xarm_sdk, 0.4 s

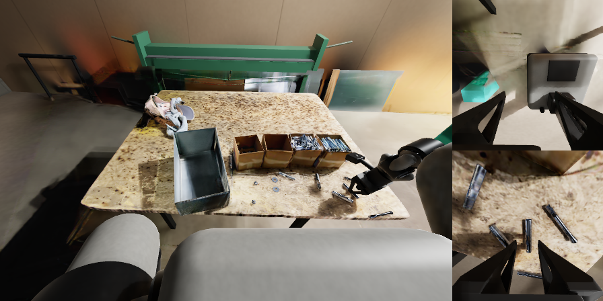R 378 -435 31, 15 7 -99, 35 -94 -1, 37. L 167 234 -341, 14 0 -99, 0 -100 0, 89. Base. Camera 63 60 564, 70 -1 -71, -1 -100 0
right.set_servo_cartesian([377.6, -434.9, 31.2, -179.3, -9.2, 20.5])
right.set_gripper_position(354)
left.set_servo_cartesian([166.9, 233.7, -341.3, 179.8, -8.2, 0.1])
left.set_gripper_position(842)
base.move(0.0, 0.0, 0.0)

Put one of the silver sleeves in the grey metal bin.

right.set_servo_cartesian([379.1, -434.8, 21.2, -179.5, -9.9, 21.1])
right.set_gripper_position(361)
left.set_servo_cartesian([167.0, 233.7, -341.3, 179.8, -8.3, 0.1])
left.set_gripper_position(841)
